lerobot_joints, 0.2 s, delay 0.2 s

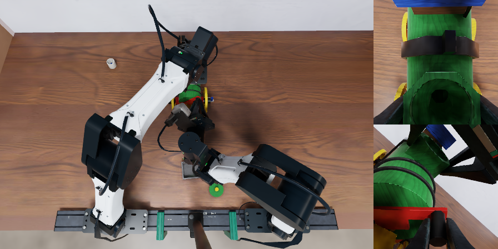R joints 55 111 39 61 59 -36, 354 -6 154, 99 -8 -9, 0 -71 70, 11. L joints -30 121 107 -50 -14 -29, 455 20 169, 50 -1 -87, 1 -100 1, 52. Camera 56 27 794, 34 0 -94, 0 -100 0
{"right_j1.pos": 55.1, "right_j2.pos": 111.1, "right_j3.pos": 39.3, "right_j4.pos": 61.0, "right_j5.pos": 58.6, "right_j6.pos": -35.7, "right_grip.pos": 12, "left_j1.pos": -30.1, "left_j2.pos": 120.5, "left_j3.pos": 106.5, "left_j4.pos": -50.0, "left_j5.pos": -13.6, "left_j6.pos": -29.0, "left_grip.pos": 56}

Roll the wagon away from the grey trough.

{"right_j1.pos": 52.8, "right_j2.pos": 112.2, "right_j3.pos": 33.6, "right_j4.pos": 65.5, "right_j5.pos": 53.4, "right_j6.pos": -11.9, "right_grip.pos": 0, "left_j1.pos": -30.7, "left_j2.pos": 120.3, "left_j3.pos": 106.5, "left_j4.pos": -50.6, "left_j5.pos": -13.5, "left_j6.pos": -29.2, "left_grip.pos": 39}
